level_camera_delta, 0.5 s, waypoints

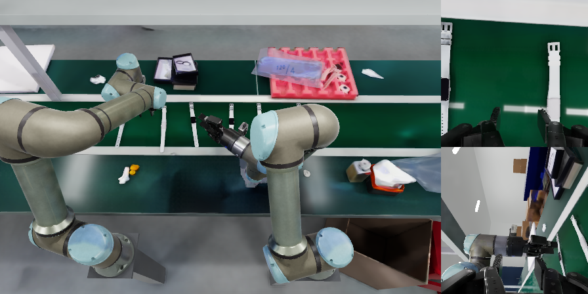R -77 854 628, -78 0 62, 0 100 0, 44. L -355 998 776, 0 100 -1, 100 0 3, 50. Camera 1083, -1 86 51, 100 1 0

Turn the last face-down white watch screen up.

R500500500500500500499 L574545492501497500501
